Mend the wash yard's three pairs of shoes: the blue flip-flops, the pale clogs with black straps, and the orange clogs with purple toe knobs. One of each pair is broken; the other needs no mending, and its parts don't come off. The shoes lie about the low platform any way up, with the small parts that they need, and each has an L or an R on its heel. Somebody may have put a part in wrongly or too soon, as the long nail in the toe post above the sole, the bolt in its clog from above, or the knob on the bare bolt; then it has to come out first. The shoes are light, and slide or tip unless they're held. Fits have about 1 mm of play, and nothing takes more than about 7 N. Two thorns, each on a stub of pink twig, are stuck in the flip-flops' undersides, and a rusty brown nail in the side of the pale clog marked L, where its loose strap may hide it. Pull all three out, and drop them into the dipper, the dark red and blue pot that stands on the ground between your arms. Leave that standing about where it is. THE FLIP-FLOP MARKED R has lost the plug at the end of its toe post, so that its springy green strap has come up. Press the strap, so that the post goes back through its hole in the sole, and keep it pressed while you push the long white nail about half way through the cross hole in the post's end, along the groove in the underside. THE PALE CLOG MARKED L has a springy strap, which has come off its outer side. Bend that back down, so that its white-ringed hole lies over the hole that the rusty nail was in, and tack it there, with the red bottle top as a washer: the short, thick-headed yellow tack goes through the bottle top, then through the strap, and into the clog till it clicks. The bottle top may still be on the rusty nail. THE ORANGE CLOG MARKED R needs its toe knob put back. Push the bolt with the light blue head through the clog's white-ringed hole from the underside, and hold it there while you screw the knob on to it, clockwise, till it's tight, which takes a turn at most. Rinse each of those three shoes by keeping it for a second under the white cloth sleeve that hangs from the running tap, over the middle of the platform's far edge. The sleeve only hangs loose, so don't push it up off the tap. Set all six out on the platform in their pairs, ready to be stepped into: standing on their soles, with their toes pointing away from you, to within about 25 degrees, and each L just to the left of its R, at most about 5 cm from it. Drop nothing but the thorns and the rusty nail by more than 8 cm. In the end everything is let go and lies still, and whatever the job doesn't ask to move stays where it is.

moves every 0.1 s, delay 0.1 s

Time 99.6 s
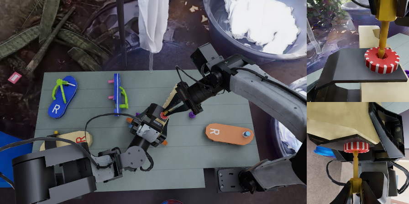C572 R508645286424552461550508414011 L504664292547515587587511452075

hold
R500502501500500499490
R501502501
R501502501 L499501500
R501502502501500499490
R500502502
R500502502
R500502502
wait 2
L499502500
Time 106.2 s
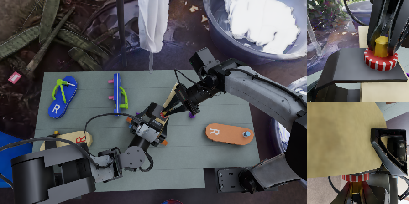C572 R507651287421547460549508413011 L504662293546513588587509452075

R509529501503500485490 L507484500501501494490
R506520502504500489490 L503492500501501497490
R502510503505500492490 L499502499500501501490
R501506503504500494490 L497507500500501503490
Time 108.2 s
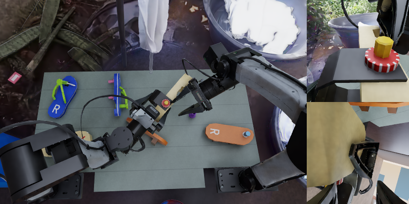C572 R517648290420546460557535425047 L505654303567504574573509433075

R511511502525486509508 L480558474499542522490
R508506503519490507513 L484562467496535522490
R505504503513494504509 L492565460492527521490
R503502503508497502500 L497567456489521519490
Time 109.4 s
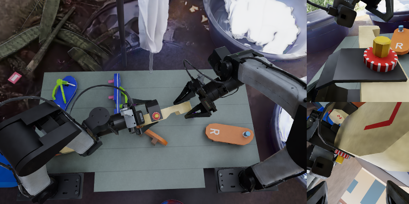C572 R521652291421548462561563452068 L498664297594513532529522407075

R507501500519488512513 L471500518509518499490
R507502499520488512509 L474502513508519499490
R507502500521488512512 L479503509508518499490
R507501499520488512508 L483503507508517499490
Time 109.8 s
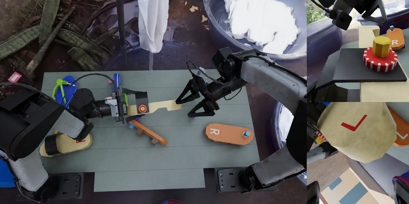C572 R524652292419546463557579475084 L490661301599508512509532406075

R507501499520487512512 L495503502507516499490
R506501501521487512509 L504503498507516498490
R505499505522488512506 L514503498506514498490
R505497507523488512500 L520505499505511499490
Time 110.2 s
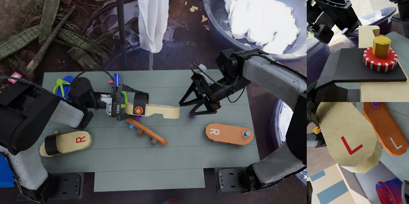C572 R526653293419545463548587500097 L492658299599503490490543410075

R505498506521489511500 L527504498503508499490
R505499504518490509500 L527504499502504500490
R504500502515491507500 L524505503500501500490
R503500501510494505500 L515507509498497501490
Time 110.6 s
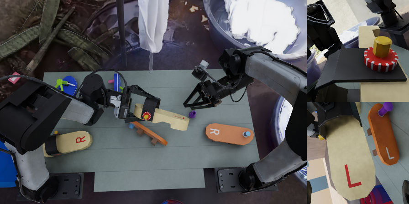C572 R528652295418544463538590523097 L501656293597501474477550417075

R504501500510493505500 L510510512497495502490
R506502500512491506500 L507511511496494502490
R503504496509492506500 L505511512496493502490
R500505493506494504500 L503512514495492503490
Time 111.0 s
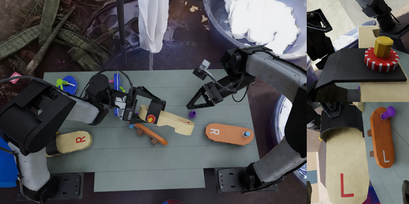C572 R529653295418543463529588537097 L504656291596501471475552418075

R498505490501496502500 L501511516495492503490
R497506488497497501500 L501510517496491503490
R497506487496498501500 L501510517496491503490
R494506489497498501500 L501509517496491502490
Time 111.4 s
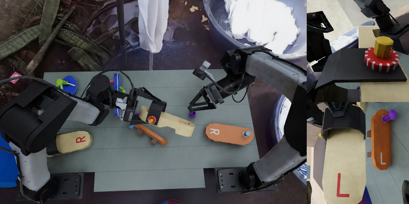C572 R529654294418542462526587542097 L504656291596501471474550418075

R492506490499498500500 L501508516497492502490
R491505490499498500500 L500507514497493502490
R493503489497499499500 L500503510498495501490
R495501489495500499500 L500501507499497500490
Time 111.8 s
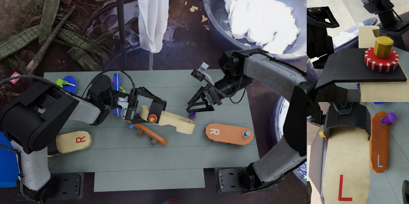C572 R528656295418543463523585547097 L505658293597502475477549416075

R496499489494500498500 L499501504
R496498489494500498500 L499500502
R496498490494500498500 L499499501
R496498490494500498500
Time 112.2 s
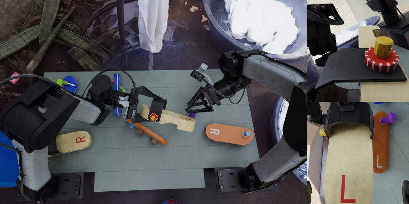C572 R527656294418543462524586546097 L505658294597502476478548415075

R497498492495500499500
R499497495
R500497497
R500498498
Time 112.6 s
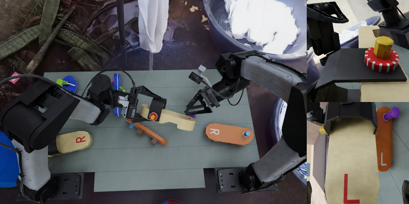C572 R527656292418542461525587542097 L505658294597502477478548415075

R500498499
R500498500
hold
hold
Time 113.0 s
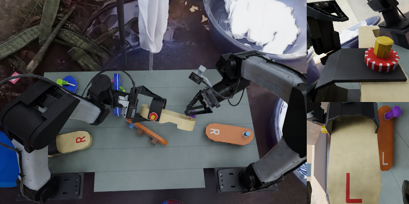C572 R527656292418542461525588542097 L505658294597502477478548415075

hold
R496500497499501499500
R492500493496502499500
R486504489495503498500
R485507488495503498500
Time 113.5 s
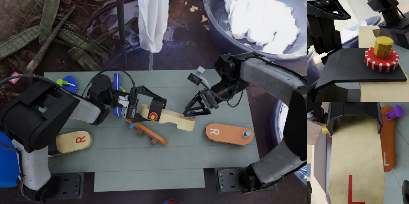C572 R524656290418542461525587542097 L505658294597502477478548415075

R489506490494503498500
R491505492494502498500
R491506495497501499500
R491506495
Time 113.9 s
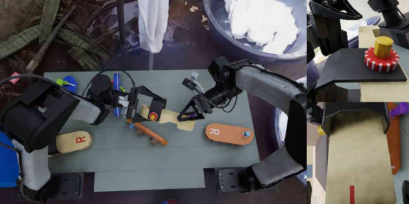C572 R520658287418542460526588540097 L505658294597502477478548415075

R493505495
R495504497
R495504498500500500500
R494505499502500501500
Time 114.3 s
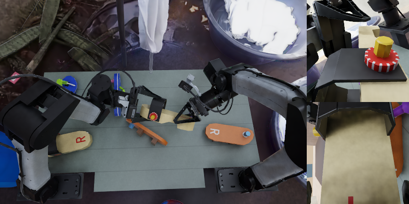C572 R518659286419542460526588540097 L505658294597502477478548415075

R493505499503499501500
R495504499
R497503500
R499502500
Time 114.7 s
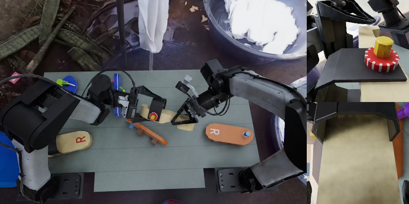C572 R517660285419542460524587543097 L505658294597502477478548415075

R500502500
R500502500
R500502500
hold
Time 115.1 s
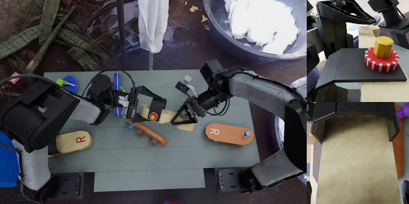C572 R516660285419542460525587543097 L505658294597502477478548415075

R500501500500500500460
R500501501501500500460
R500501501501500500460
R499500500500500501460
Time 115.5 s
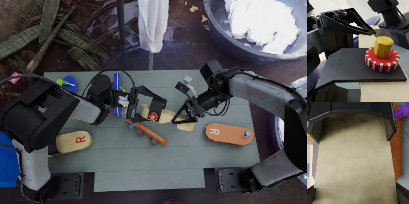C572 R517661285419543461525587543070 L505658294597502476478548415075

R499499500500500501460
R500499501500500501460
hold
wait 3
L500500500500500500524
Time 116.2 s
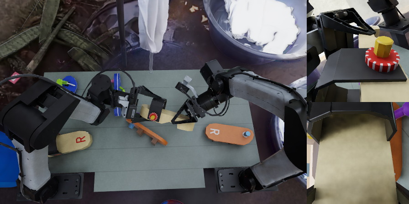C572 R517661285419543461525587542070 L505658294597502476478548415075

L500500500500500500524
L499500500500500500520
L499501499
L499502499
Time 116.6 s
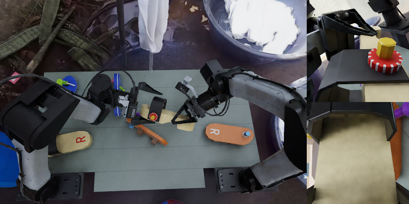C572 R517661285419543461525587543070 L505658295597502476478549415097

R499499501 L499501499
R499499501 L497501497
L495501495499502501500
L484500493499503501500
L474498492499503501500
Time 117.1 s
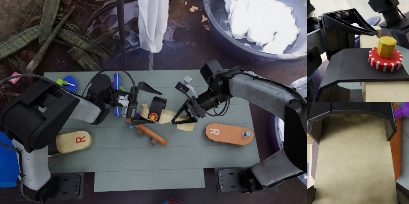C572 R517661285419543461525587543070 L504659295597502477478547415097

R500501501500501499490 L466495497501503499500
R501502501499501498490 L463492503504503498500
R503509508497506495490 L470495505503502499500
R506516515495510491490 L477497503502501500500
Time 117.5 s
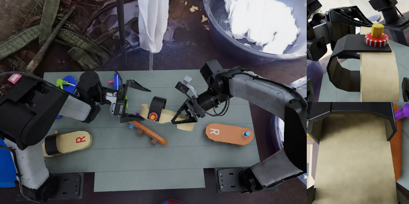C572 R516661286418543462524586544070 L493659299598502479480546413097

R506525523495514489490 L488497497502502499500
R506532528495517487490 L494496494503503499500
R506530522493516488490 L497497492501503499500
R504528523494517488490 L497497492
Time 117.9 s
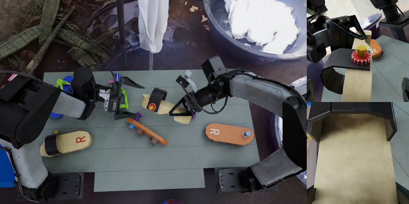C572 R516667295416548474534583543070 L490658300598502479480547414097

R501527529498518489490 L497497493
R500525529499517490490 L497500493
R498524530499519490490 L498499495
R495524532501520490490 L499498497
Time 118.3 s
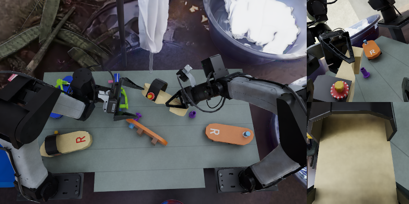C572 R514672306415552490543579543070 L490658299597502478479548415097

R496521530500518491490 L500497498
R493516529500517492490 L500497499
R490511533503517493490
R489504537506516494490
